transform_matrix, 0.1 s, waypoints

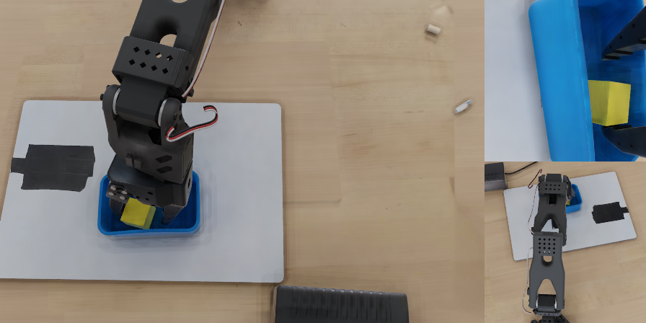R 308 -98 30, 33 -11 -94, 19 98 -5, 38. Camera 390 -1 446, -31 0 -95, 1 100 0
matrix: -0.924 0.191 0.333 0.308 0.161 0.980 -0.115 -0.098 -0.348 -0.053 -0.936 0.030; gripper: 0.038

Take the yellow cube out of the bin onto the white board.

matrix: -0.923 0.189 0.336 0.306 0.159 0.981 -0.115 -0.099 -0.351 -0.053 -0.935 0.026; gripper: 0.037
